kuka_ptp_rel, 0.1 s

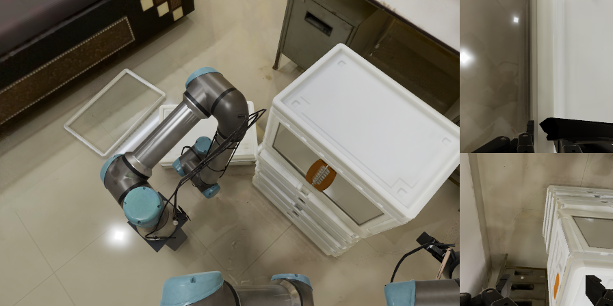R joints 44 -127 110 -96 -70 -41, 378 -371 837, 49 -1 -87, 1 100 0, 87. L joints 83 -20 135 -213 -80 39, 387 439 126, 16 16 -97, 70 68 23, 25. Camera -7 -60 1572, 31 27 -91, 66 -75 0

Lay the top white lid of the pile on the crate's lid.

L: PTP_REL {A1 1.12, A2 -4.50, A3 1.34, A4 2.89, A5 -0.16, A6 1.23}
L: GRIP(0.5)
